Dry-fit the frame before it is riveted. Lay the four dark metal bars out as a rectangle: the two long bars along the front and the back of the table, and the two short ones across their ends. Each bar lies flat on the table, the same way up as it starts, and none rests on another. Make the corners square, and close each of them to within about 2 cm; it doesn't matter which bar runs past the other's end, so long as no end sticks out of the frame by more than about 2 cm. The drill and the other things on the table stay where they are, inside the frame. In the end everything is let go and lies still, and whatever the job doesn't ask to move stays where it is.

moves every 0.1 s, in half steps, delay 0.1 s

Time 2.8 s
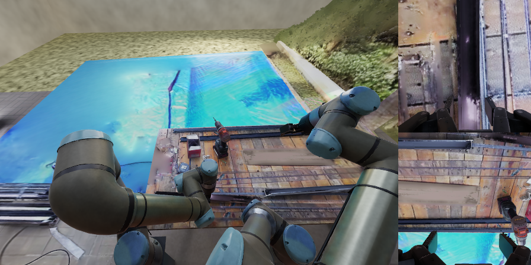C546 R597632369498588547400500497088 L506732339500600500506500600049

L500512500
L500510500
L500508500
L500502500500500500460
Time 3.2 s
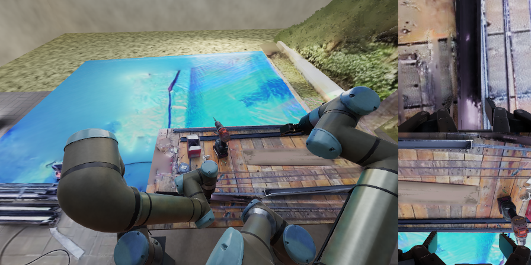C546 R597632369498588547400500497088 L506733339500600500506500600049

L500498500500500500460
L500496500500500500460
L500496500500500500466
L502496502500500500466
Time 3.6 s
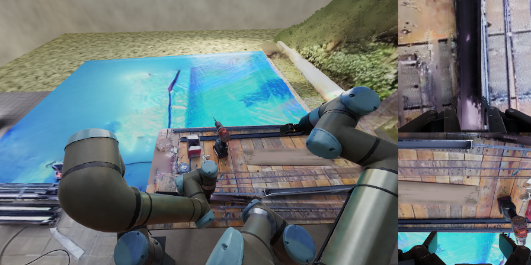C546 R597632369498588547400500497088 L506733339499600500506500600033

L502494502500500500466
L502494502
L500496500
L496486501
